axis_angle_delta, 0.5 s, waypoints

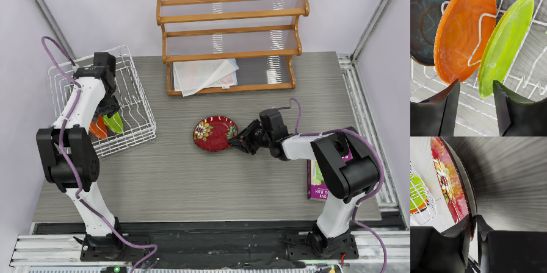R 345 -61 35, 50 58 -64, -41 -49 -77, 6. L 397 372 136, 25 47 -85, 60 -76 -24, 42. Camera -154 5 958, 49 3 -87, 0 -100 -4

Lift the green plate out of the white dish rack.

right position: 0.5 0.2 -0.5; rotation: 0.04 -0.93 0.36 1.6; gripper: 0.0
left position: 0.9 0.4 -0.3; rotation: -0.25 -0.81 -0.54 2.1; gripper: 4.2
